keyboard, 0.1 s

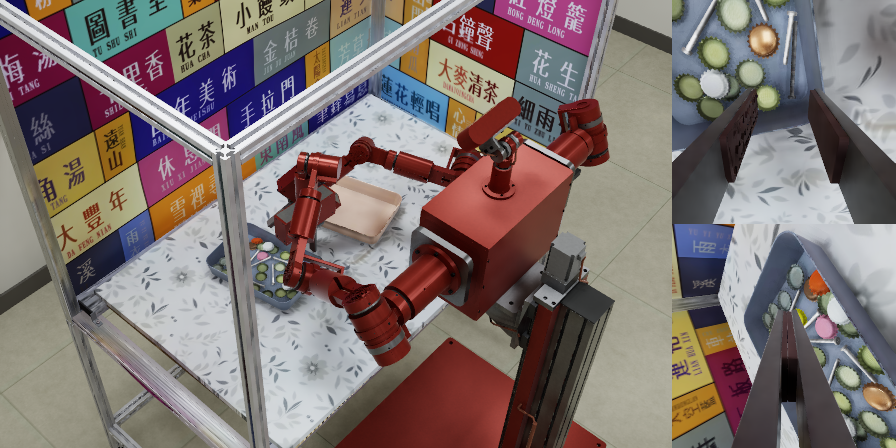R -167 1664 1634, -75 65 -16, 64 76 12, 0. L -74 1674 1542, 1 100 0, 73 -1 69, 33. Camera 1759, 0 71 70, 100 0 0

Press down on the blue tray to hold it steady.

R> r1 L> d1 x1
